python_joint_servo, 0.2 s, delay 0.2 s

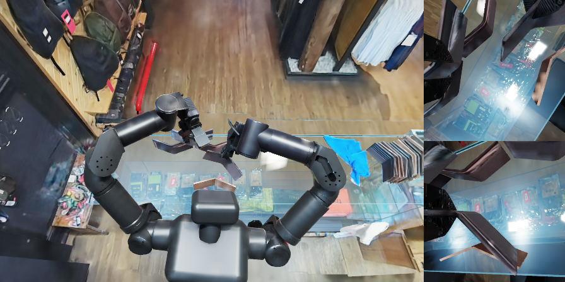R joints 42 -148 -80 -109 89 -70 -37, 370 -30 200, 2 31 -95, -100 6 0, 5. L joints 26 150 46 -101 40 -8 -78, 428 125 221, 8 5 -100, -56 83 0, 21. Camera -107 -5 1174, 49 3 -87, 9 -100 2
right.servo_j([0.738, -2.575, -1.403, -1.910, 1.550, -1.217, -0.650])
right.gripper.move(0.005)
left.servo_j([0.452, 2.618, 0.804, -1.770, 0.696, -0.140, -1.355])
left.gripper.move(0.021)

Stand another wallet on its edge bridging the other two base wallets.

right.servo_j([0.697, -2.510, -1.321, -1.861, 1.201, -1.217, -0.286])
right.gripper.move(0.000)
left.servo_j([0.458, 2.588, 0.844, -1.849, 0.554, -0.324, -1.289])
left.gripper.move(0.020)
